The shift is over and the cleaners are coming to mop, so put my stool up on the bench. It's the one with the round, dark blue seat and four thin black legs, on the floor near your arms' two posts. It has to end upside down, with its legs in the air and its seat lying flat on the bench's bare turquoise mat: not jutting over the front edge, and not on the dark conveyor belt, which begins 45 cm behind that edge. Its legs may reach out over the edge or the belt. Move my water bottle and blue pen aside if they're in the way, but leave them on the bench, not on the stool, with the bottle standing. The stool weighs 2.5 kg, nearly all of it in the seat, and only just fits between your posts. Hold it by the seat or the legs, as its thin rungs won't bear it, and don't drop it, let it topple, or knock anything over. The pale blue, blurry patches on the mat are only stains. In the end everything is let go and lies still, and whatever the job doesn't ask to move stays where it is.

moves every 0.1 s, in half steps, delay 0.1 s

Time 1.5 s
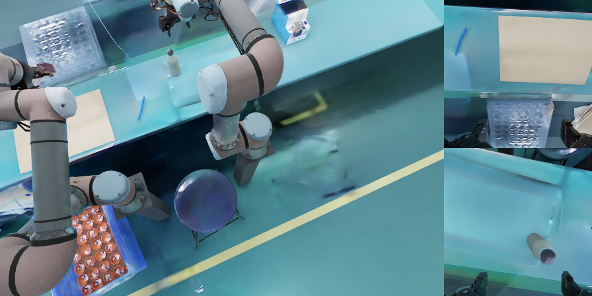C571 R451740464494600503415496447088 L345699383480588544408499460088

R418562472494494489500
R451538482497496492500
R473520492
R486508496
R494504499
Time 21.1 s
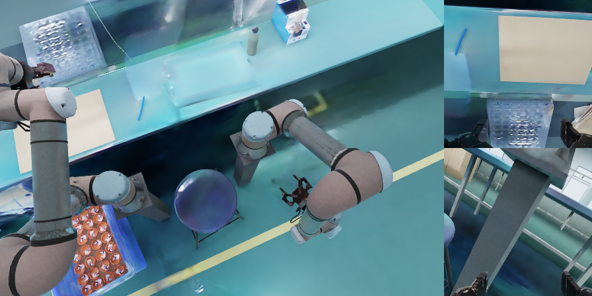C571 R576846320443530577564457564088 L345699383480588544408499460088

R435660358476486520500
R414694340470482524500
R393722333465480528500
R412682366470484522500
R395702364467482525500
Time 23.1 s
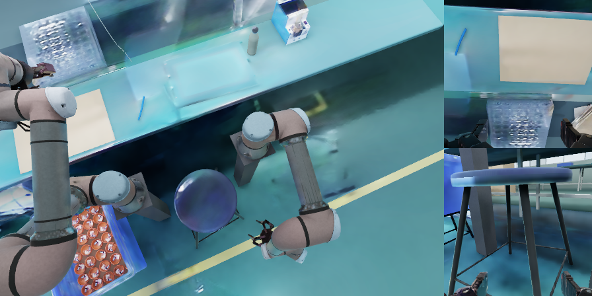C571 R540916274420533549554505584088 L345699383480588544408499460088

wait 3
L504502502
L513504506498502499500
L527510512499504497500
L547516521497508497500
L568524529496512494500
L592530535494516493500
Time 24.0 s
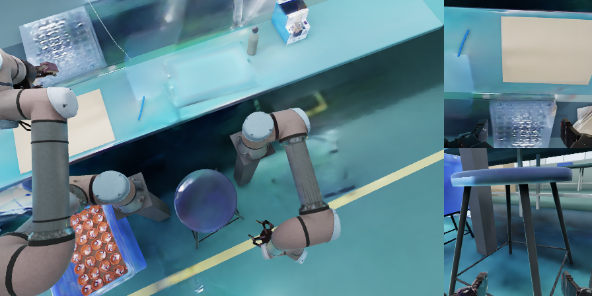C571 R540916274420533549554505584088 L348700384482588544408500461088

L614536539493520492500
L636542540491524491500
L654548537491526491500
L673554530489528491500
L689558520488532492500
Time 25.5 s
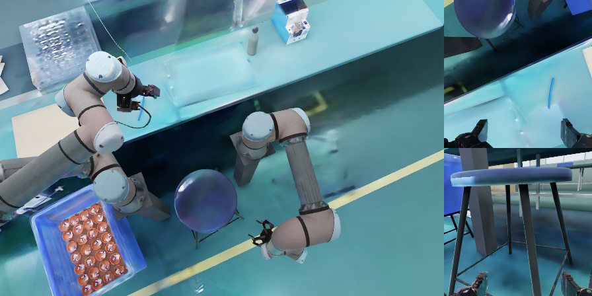C571 R540916274420533549554505584088 L433727377507596527401504512088

L658572336492544512500
L639570328494544513500
L620568322497542512500
L600566319499542513500
L582564320501540512500
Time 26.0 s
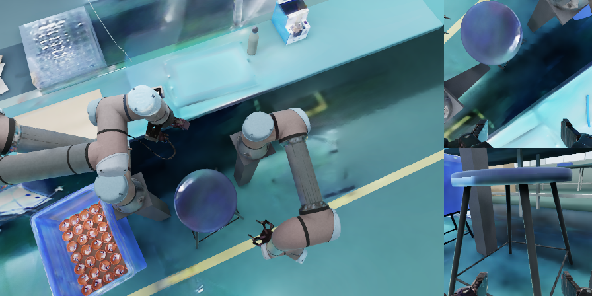C571 R540916274420533549554505584088 L454736354507597522405499532088

L563562322504540511500
L547558328507538510500
L532556337507538510500
L519552346507536508500
L507548358508534506500
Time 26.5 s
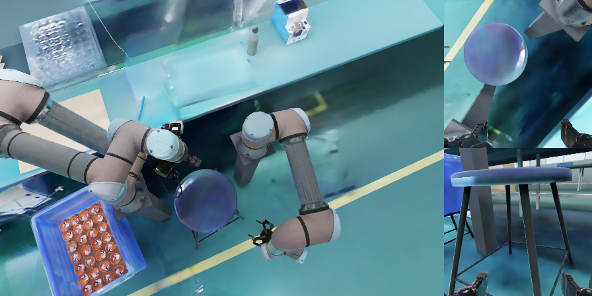C571 R540916274420533549554505584088 L463746328506597522414493551088

L499544370509532504500
L492540382509530504500
L488536396510526502500
L486532410508524501500
L486526424508520501500
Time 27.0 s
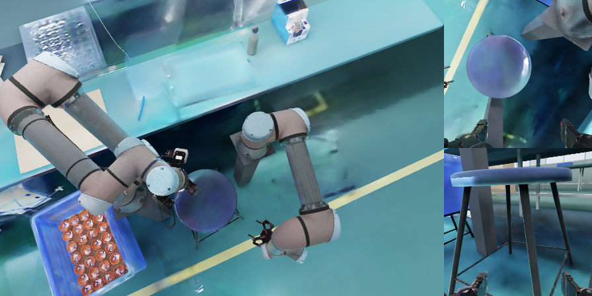C571 R540916274420533549554505584088 L464752308507596525424489564088

L487522437506518501500
L488518453504514500500
L491512467504510500500
L494508480503506499500
L496504489
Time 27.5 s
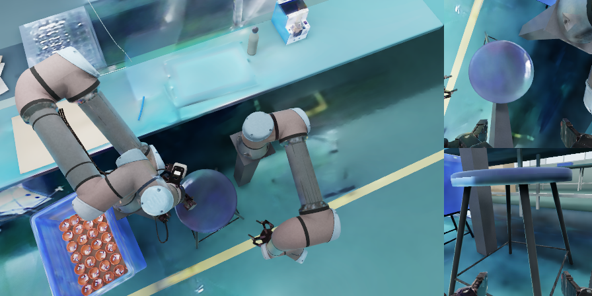C571 R540916274420533549554505584088 L462755299509596528430487570088

L498502495
hold
hold
hold
hold
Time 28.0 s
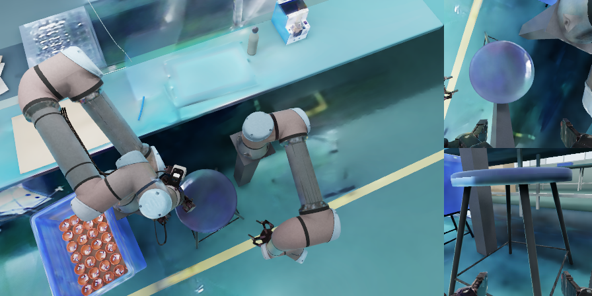C571 R540916274420533549554505584088 L461755298510595528430486570088

hold
L502504496502502501500
L506510483506506505500
L512522464513512510500
L521538439521518516500
L527556416528526519500
L527576396535532525500
L524596384542538528500
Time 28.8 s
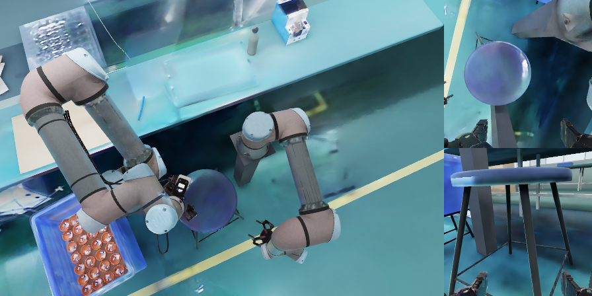C571 R540916274420533549554505584088 L463760292506593535436476574088

L519616377548542530500
L510632377550542531500
L500644384552544530500
L490648397550542529500
L484646414548538526500
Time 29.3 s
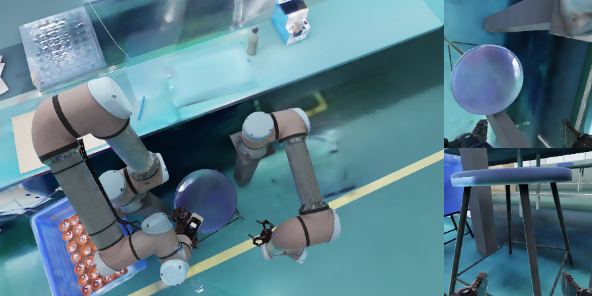C571 R540916274420533549554505584088 L466777274502583556458450576088

L479636431543534522500
L479616449536528518500
L483588464527522514500
L488558477518514508500
L495534487511508505500
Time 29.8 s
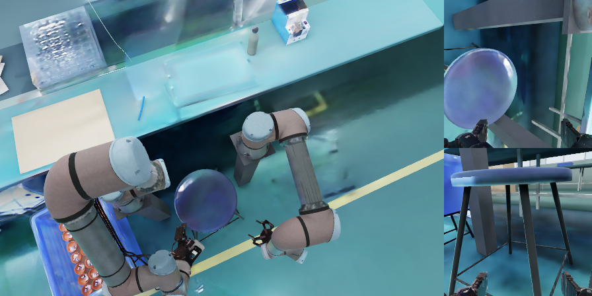C571 R540916274420533549554505584088 L463797264505568573478430568088

L497518492505504502500
L500508496
L500504496
hold
hold
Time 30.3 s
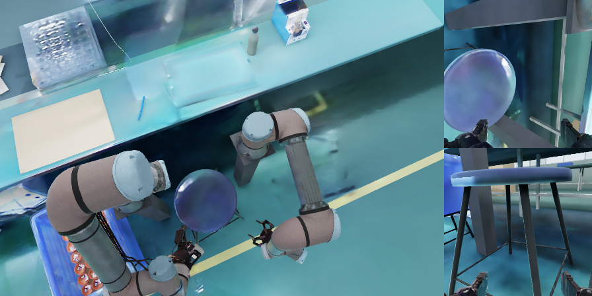C571 R540916274420533549554505584088 L463799264505567574480428566088

hold
hold
L503500497
L509504489504498502500
L519512478508496501500
L534524465514494504500
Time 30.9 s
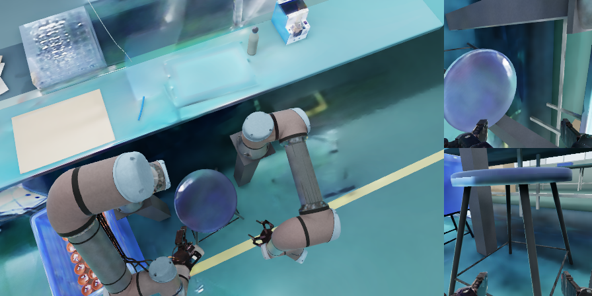C571 R540916274420533549554505584088 L463799263505567574480428566088

L548538452519492506500
L562556440525490507500
L576578434529488509500
L587602434533486510500
L598630439535484514500
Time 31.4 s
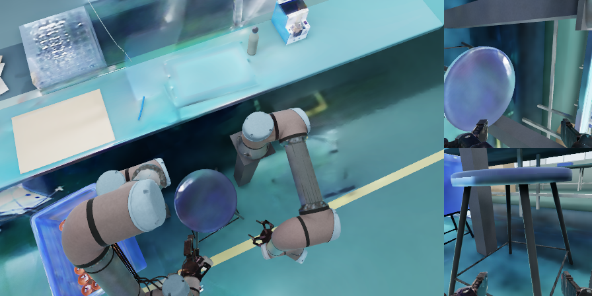C571 R540916274420533549554505584088 L470806255500559581480421557088

L603656452539482516500
L604680468540482518500
L602702489539482520500
L594718512539482520500
L581728534538482522500
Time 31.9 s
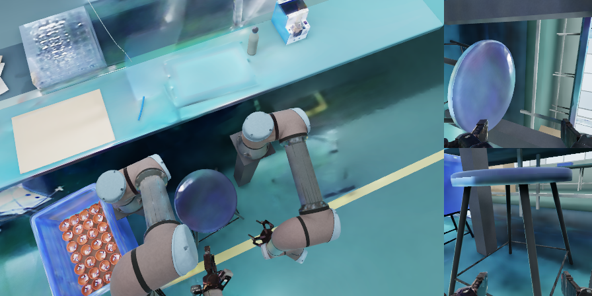C571 R540916274420533549554505584088 L487832247487539591483409537088

L567730555537482521500
L552724570534482522500
L537712583532484521500
L522692587528486519500
L512666585523488517500
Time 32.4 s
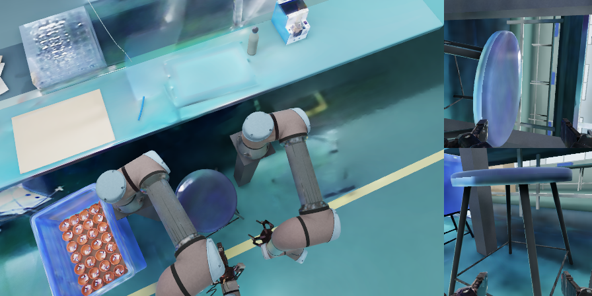C571 R540916274420533549554505584088 L496866255475520595491402518088

L504634574518490515500
L500598557513494510500
L498562539508496506500
L498534523505498504500
L498516514
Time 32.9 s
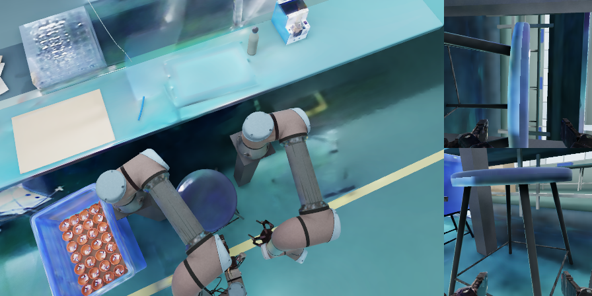C571 R540916274420533549554505584088 L497882264471512595496401511088

L500508509
L500502504
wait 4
L501500512504496502500
L505502524507490503500
L507502534510486502500
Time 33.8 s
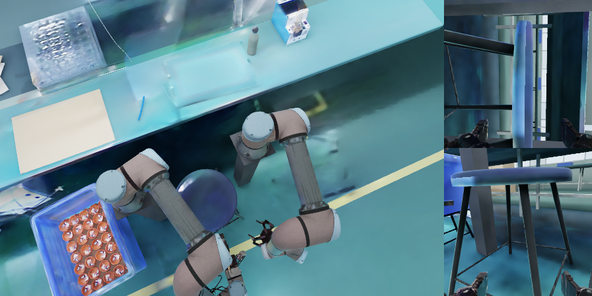C571 R540916274420533549554505584088 L497883266470510595498400510088

L505504537510484502500
L506504540512482503500
L507504543511482505500
L507504543511482505500
L507504543511482505500
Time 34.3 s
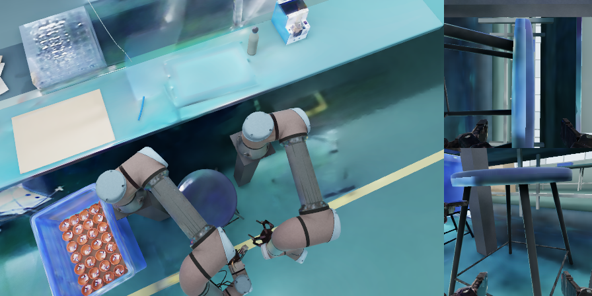C571 R540916274420533549554505584088 L498884272461504592499400504088

L502502540507486503500
L494502537505490502500
L490500533504494502500
L487500529
L486500527
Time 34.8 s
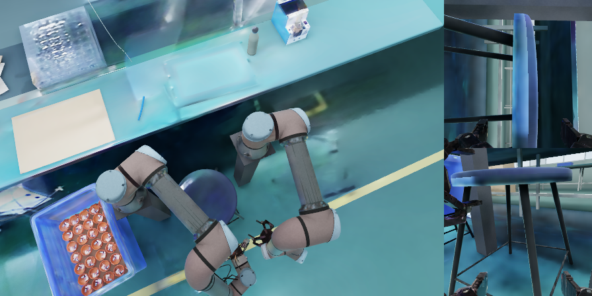C571 R540916274420533549554505584088 L498884277456500590501400500088

L489500524
L491498520
L493498516
L493498516
L494498513
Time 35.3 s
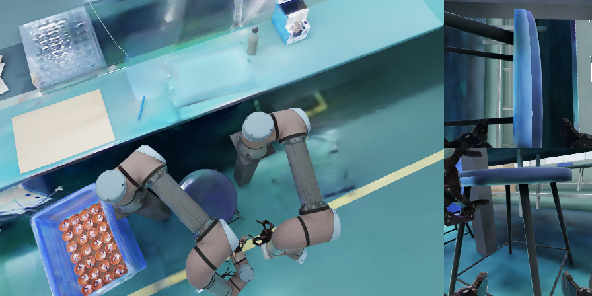C571 R540916274420533549554505584088 L496884282455499590501400500088

L494498513
L495498511
L496498509
L497498507
L499498508
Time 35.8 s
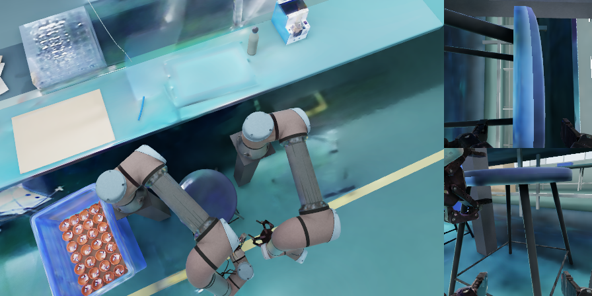C571 R540916274420533549554505584088 L495884283455499590501400500088

L499498506
L499498506
L498498505
L498498505
L498500505
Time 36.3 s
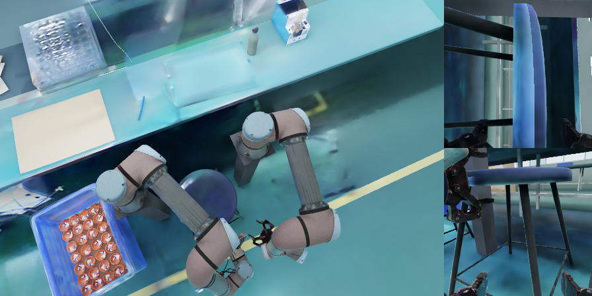C571 R540916274420533549554505584088 L494884285455499590501400500088

L498500504
L498500504
L498498504
L498498504
L498498504
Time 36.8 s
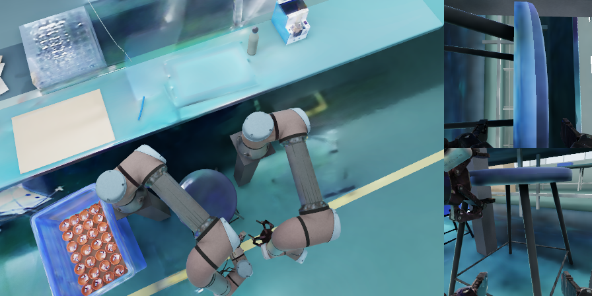C571 R540916274420533549554505584088 L493884286455499590501400500088

L501498503499500497460
L501498503499500497460
L502498501499500497460
hold
L501498498498500499460
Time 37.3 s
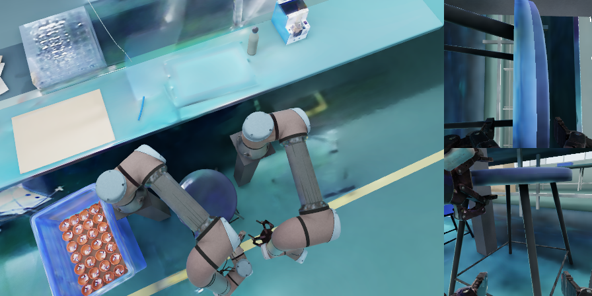C571 R540916274420533549554505584088 L493884287455499590501400500059

L502498496500500500460
L502498496500500500460
L501500498500500500460
L501502498500500500464
L501502498500500500464
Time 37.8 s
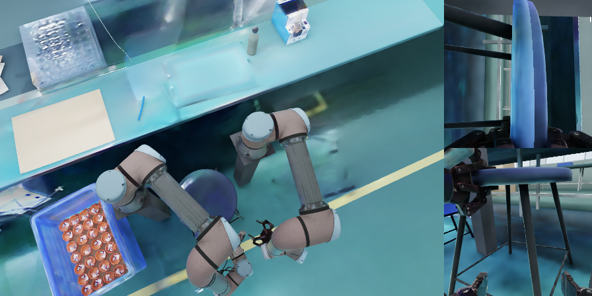C571 R540916274420533549554505584088 L493884286455500589500400500036

L500502500500500500464
hold
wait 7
L500502500500500500515
L500502500500500500515
L500502500500500500515
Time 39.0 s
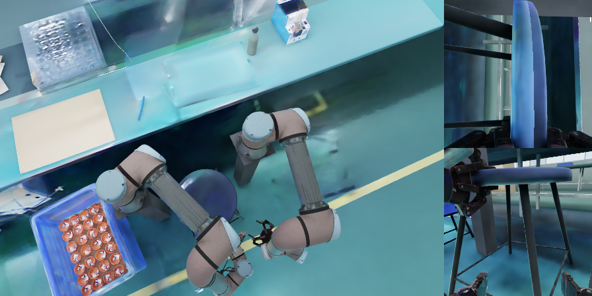C571 R540916274420533549554505584088 L493884286455500589500400500036

L500502500500500500515
L500502500500500500514
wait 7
L501498498
hold
L502498495
L505500494
L505500494
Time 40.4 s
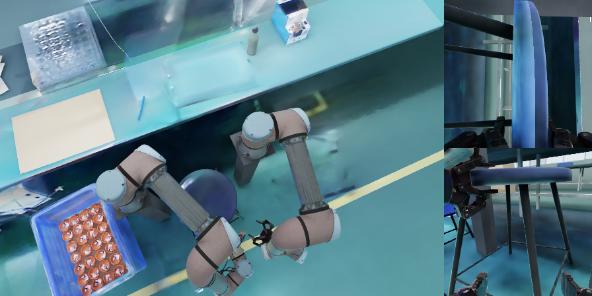C571 R540916274420533549554505584088 L494884286455500589500400500050

L505500494
L502500495
L502500495
L503500493
L502500495
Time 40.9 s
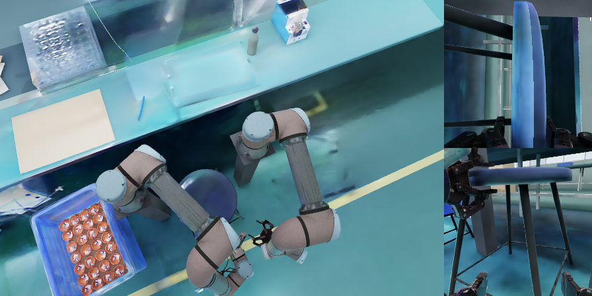C571 R540916274420533549554505584088 L494884285455500589500400500050

L502500495500500500460
L502500496500500500460
L501500498500500500460
hold
L500502500500500500464
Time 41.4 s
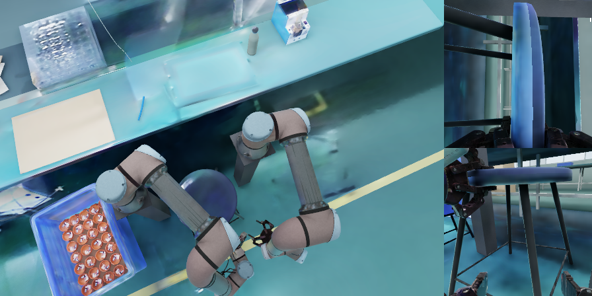C571 R540916274420533549554505584088 L495884285455500589500400500032

L500502500500500500468
L500502500500500500468
L500502500500500500468
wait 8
R500500500500500500482 L500500500
R499500502500500500482
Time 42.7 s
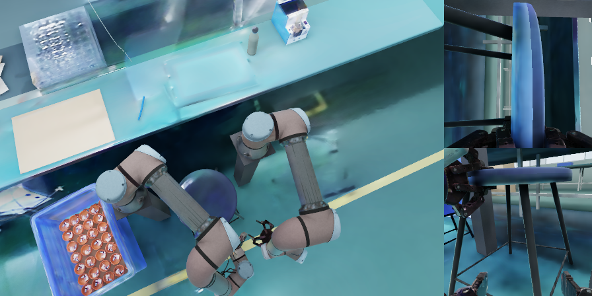C571 R540916274420533549554505584088 L495884285455499589501400500032

R497500501500500500482 L499496502497500497490
R495500502 L497492501
R494502504500500500489 L497488503495500496490
R491502505 L496482505495500496490
R490504507 L494476504494500495490
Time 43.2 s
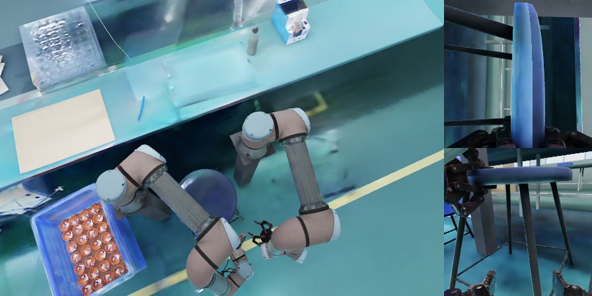C571 R540916274420533549554505584070 L494884285455501589499400501032

R488504508 L496472505492500494490
R483506512 L496464505490500493490
R480508515502500501500 L493458506488500492490
R477510516 L493454506487502490490
R477510518 L492452507485502489490
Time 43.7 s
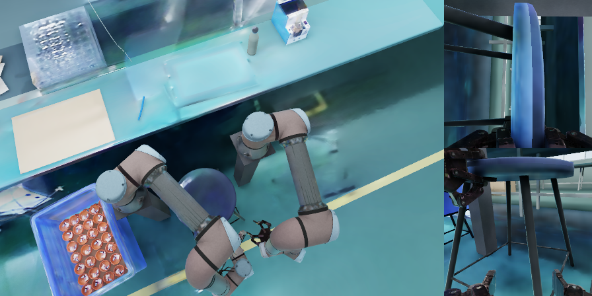C571 R538916275419533549554505584070 L493880286455506589496400505032

R475510517 L490450507485502489490
R480508515 L493460506489502491490
R480508515 L493462506489502491490
R480508515502502501500 L492464507489502491490
R479510517 L492464507487502490490
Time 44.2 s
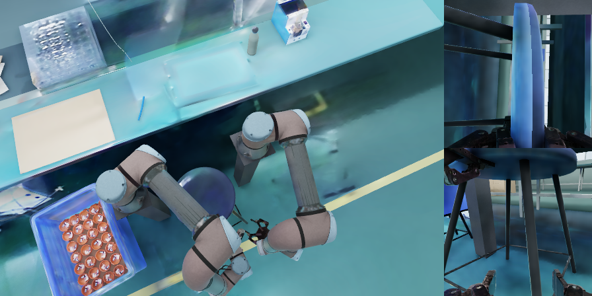C571 R534917277419533549554505584070 L491874287457515589491401512032

R479510517 L492464507487500490490
R480510515 L493466506487500490490
R483508514 L495468506488500492490
R486506511 L496474505490500493490
R486506511 L496476505492502494490
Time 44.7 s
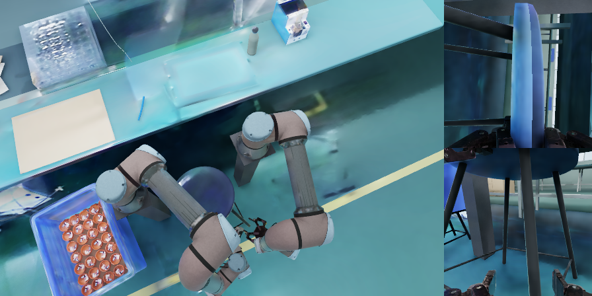C571 R532919279420532550554505584070 L490870288458522588486402518032

R486506511 L496478505492502494490
R486506511 L496480505492502494490
R486506511502500501500 L497480503492502494490
R486506511 L497482503492502494490
R489506510 L498482504492502494490
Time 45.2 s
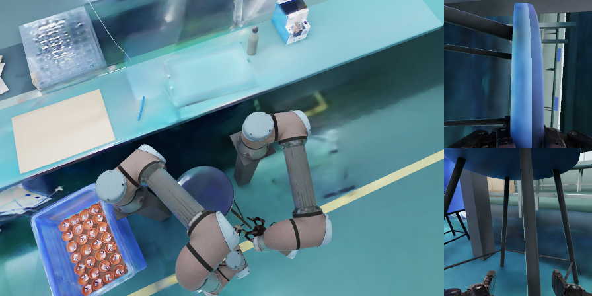C571 R529919280420532550554504584070 L489867290459527587484404522032

R489506510 L498484504494500495490
R491506509 L499484502494500495490
R491504509 L499486502494500495490
R492504507 L499486502495500496490
R492504507 L499488502495500496490
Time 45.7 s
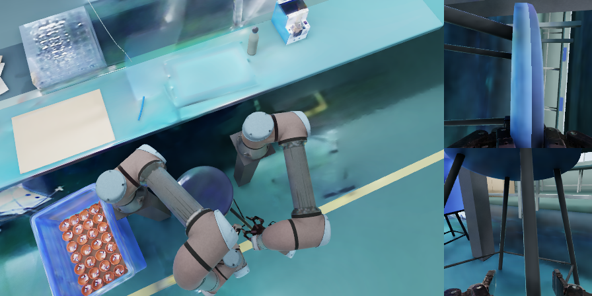C571 R528920281420532550554504584070 L488865290460531586481405525032

R492504507 L499488502
R492504507 L499490502495502498490
R493504506 L499490502
R495504506 L499490502495502498490
R495504506 L500490500
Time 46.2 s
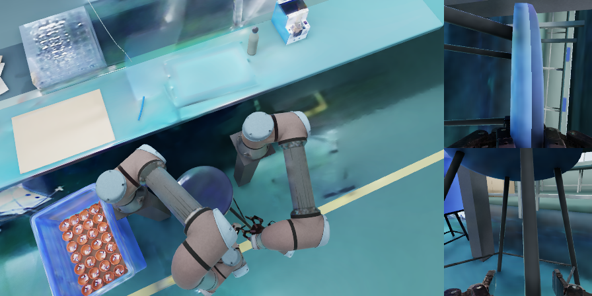C571 R527920282420532550554504584070 L488864291461533586480406527032

R494504508 L500490500495500496490
R495502506 L500490500
R493502506 L500492500
R493502506 L500492500497500497490
R495502506 L500492500
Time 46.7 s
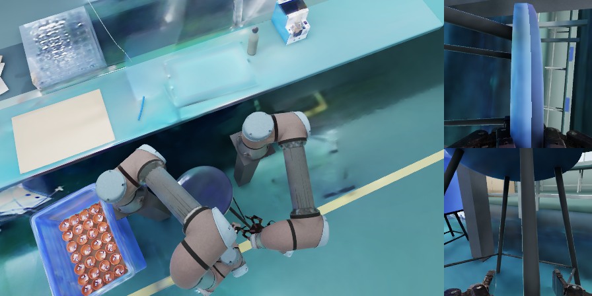C571 R526921282420532550554504584070 L488863291461535585479407529032

R495504506 L500492500
R498502505 L502494501
R498502504 L502494501
R498502504 L502496501
L503496499
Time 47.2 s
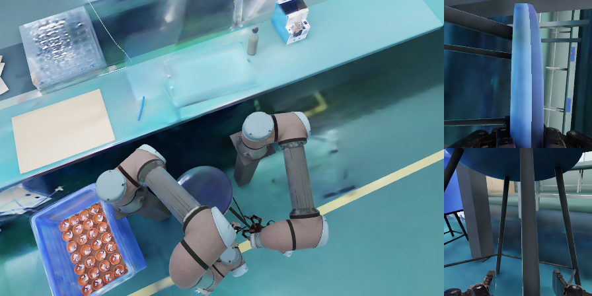C571 R526921283420532550554504584070 L488862291462536585478407529032

L503496499
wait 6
R500500504
R500502511 L497500501503500503490
R500502509502500501460
R500502509502500501460
R502502505502500501460
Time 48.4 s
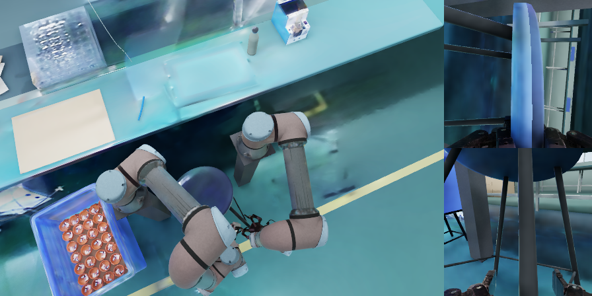C571 R526921284420531550554504584070 L488861291462535585479407529032

hold
R502500501499500502460
R501500498499500502460
R501500498500500500469
R501500498500500500470
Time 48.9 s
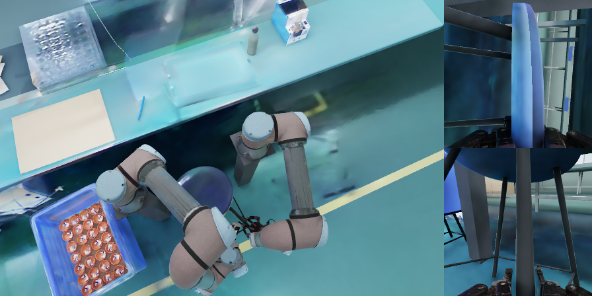C571 R526921285419531551554504584029 L488861291461534586480406528032

R500500500500500500473
R500500500500500500478
R500500500500500500478
R500500500500500500478
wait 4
R500498500 L500500500
R500496500 L500498500
R500492500 L500496500
R500490500 L500492500
R500488500 L500490500
R499486497 L500488500
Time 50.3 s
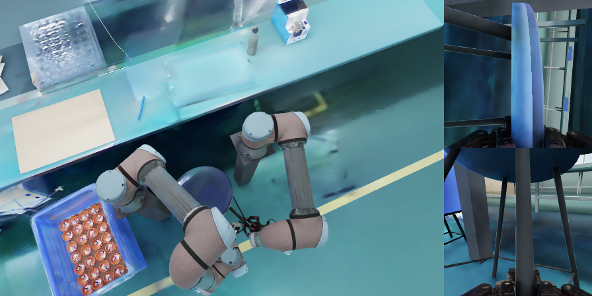C571 R526921285419531551554504584023 L488861291461534586480406528032

R500484496 L501486498
R499482497 L503484499
R502482496498500499490 L503482497
R502482495 L505482498497500497490
R506480492495500496490 L505482498495502496490
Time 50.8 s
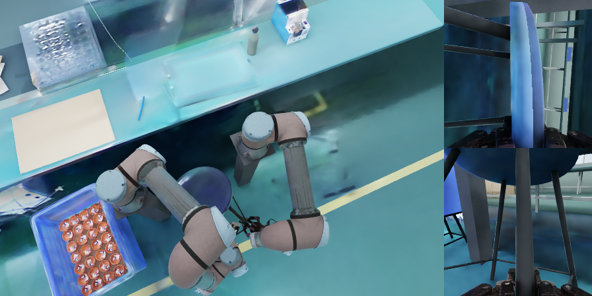C571 R526919285419531551554504584022 L487860291461534586480406528033

R508476488495500496490 L505480498494502493490
R511472485492500494490 L505480498491502491490
R513468482492500494490 L505476498489502491490
R514466478490500493490 L505476498487502490490
R517464477489500491490 L505476498487502490490
